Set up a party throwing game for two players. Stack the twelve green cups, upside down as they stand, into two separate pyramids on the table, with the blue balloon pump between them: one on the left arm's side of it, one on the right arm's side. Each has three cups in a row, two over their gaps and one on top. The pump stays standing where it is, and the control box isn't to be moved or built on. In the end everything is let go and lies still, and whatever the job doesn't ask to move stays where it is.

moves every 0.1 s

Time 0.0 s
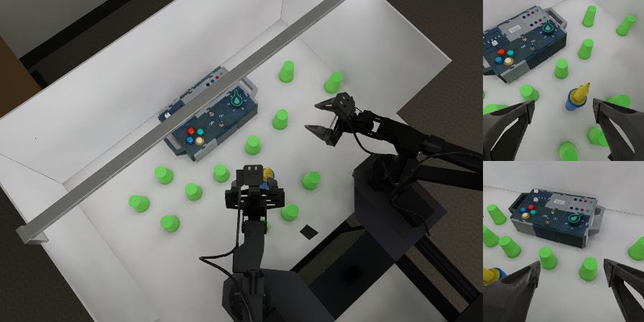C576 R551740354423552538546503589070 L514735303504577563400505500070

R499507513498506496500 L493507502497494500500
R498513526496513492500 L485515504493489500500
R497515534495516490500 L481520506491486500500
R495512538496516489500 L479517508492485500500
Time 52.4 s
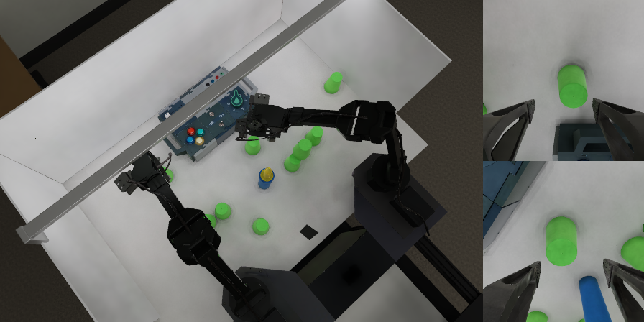C576 R519792349502600501599498489069 L426787314504600501563498423069

R489500500501497503500 L491499510503500502500
R491499499501497503500 L493498507502500502500
R492499499501497503500 L494498506503500502500
R493499499501498503500 L494497506503500502500
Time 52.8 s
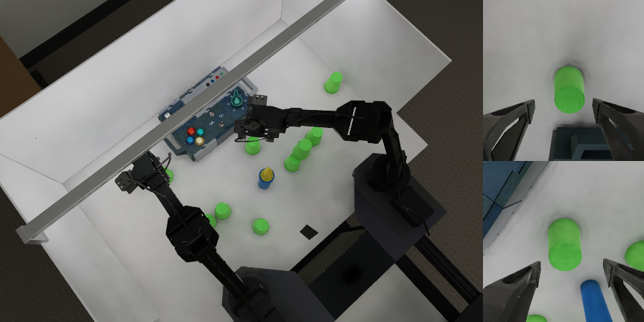C576 R518794349502600501600498491069 L425790315504600501563498423069

R494500498501498502500 L494498505502500502500
R495500498501498502500 L495499504
R495500498 L495497505502500502500
R495497498 L495493505503500502500
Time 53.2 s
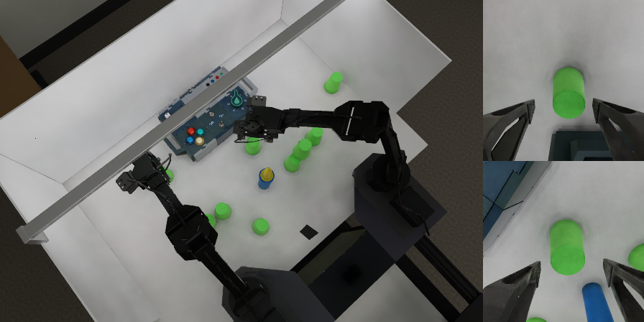C576 R517796349501600501600499491069 L425793315504600501563498422069

R496496498 L495491505503500502500
R496494498 L496491504
R496494498 L496490503
R496494498 L497490504
R496494498 L497490504
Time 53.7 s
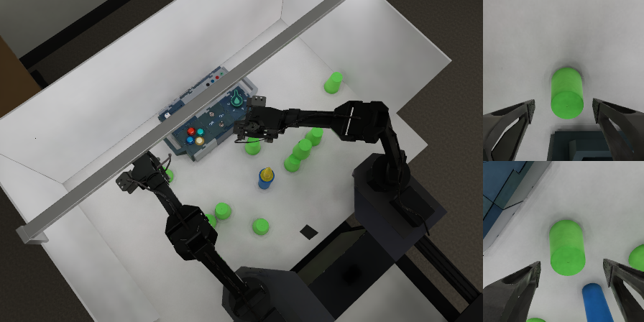C576 R517796349501600501600499492069 L424793316504600501563499422069

R497494498 L497490503
R497494499 L497492503
R498495500 L497492502
R498495500 L498494502
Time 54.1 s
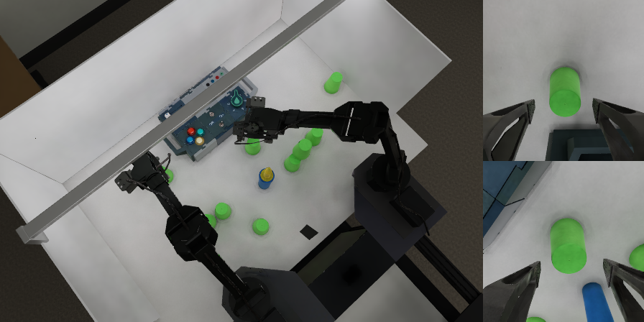C576 R517796349501600502600499493069 L424792316503600502563500422069

R498496500 L499497501
R499497500
hold
hold
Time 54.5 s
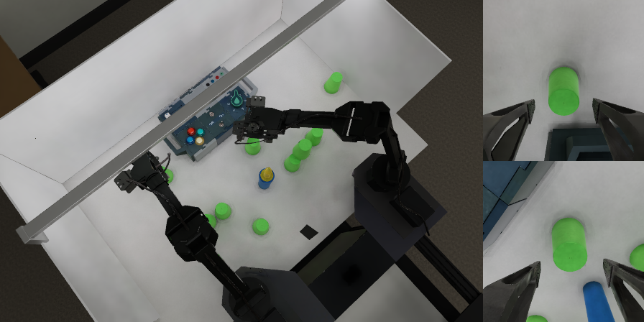C576 R517795349500600502600500493069 L423791316502600503563501422069

hold
hold
R500513500 L504513502
R500527500 L509528504
R503537499 L510538503
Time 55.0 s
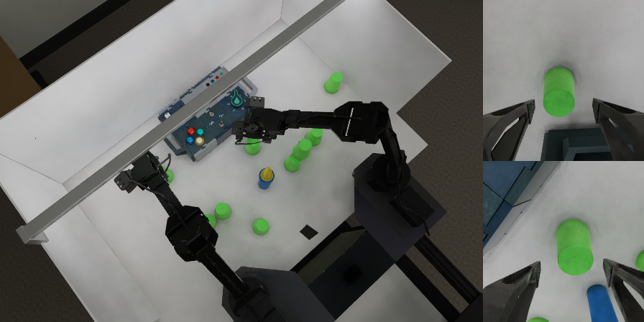C576 R515798349498600503600503493069 L423793318500600506563504423069

R505542498 L513546501497500498500
R506534499 L513539499497500498500
R506526498 L511530497497500498500
R507518499499500497500 L509522496497500498500
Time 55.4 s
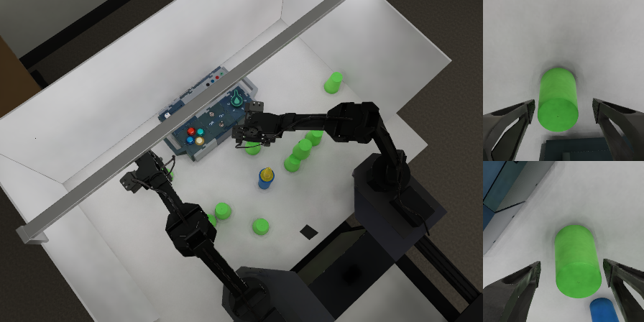C576 R515805349497600503600503493069 L424800319500600506563505423069

R506513499 L509518496496500498500
R506511498499500497500 L509516495496500498500
R506510499 L509515496497500497500
R506510499 L509514497497500498500
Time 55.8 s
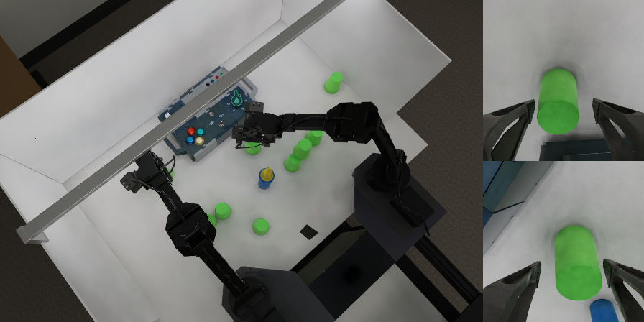C576 R515807349498600503600502493069 L424802319500600505563504423069

R506510498499500497460 L509514496497500498460
R505507500499500498460 L507511497497500498460
R504505500499500499460 L505507498498500499460
R503504500499500499460 L504506498499500499460
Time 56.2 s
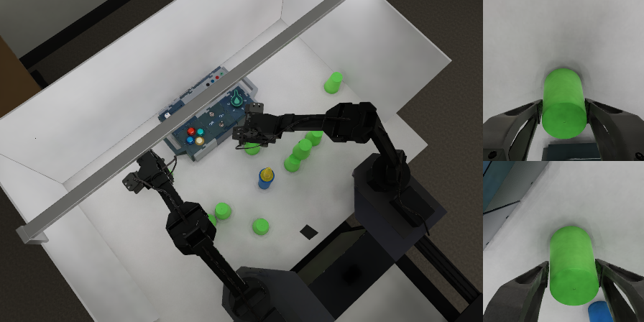C576 R516808349499600502600501494050 L425803318501600504563503423050

R502503500500500499460 L503505499499500499460
R502503500500501499460 L503506498499500499460
R502490499 L502492499
R500475500 L501477499
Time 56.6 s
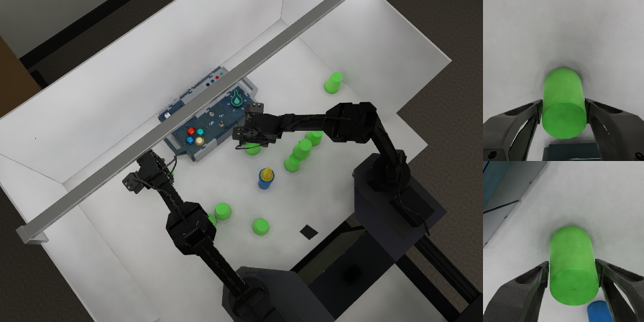C576 R517807348500600502600500494050 L426803317502600503563501423050

R502463502500502500490 L503465499
R500452505500503502490 L503453502
R497462505501503504490 L499459505503500502490
R495475505501502504490 L498474505503500502490
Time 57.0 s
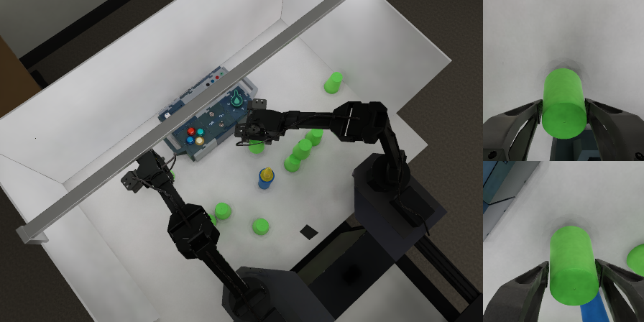C576 R519798348503600501600497493050 L428795316504600500563498422050

R494484505501502504490 L497484505503500502490
R494487505501502503490 L495486505503500502490
R494487505501502503490 L496486505503500502490
R494488505501502503490 L496486505503500502490
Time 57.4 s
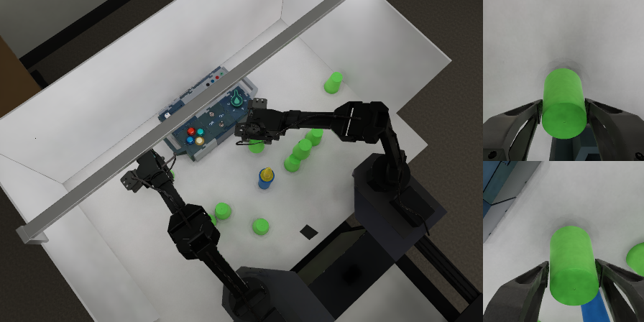C576 R519798348503600501600498492050 L428794316504600501563498422049

R494489505501501503490 L497489504
R495492504 L498494503
R497496502 L498497501
R498497500 L498498501
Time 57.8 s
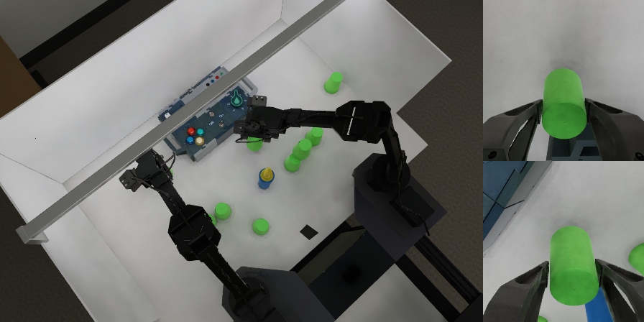C576 R517795349500600501600500491050 L427791317502600503563501422049

hold
hold
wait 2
R512496505500503500490 L513495494
R523491511500506500490 L526490488
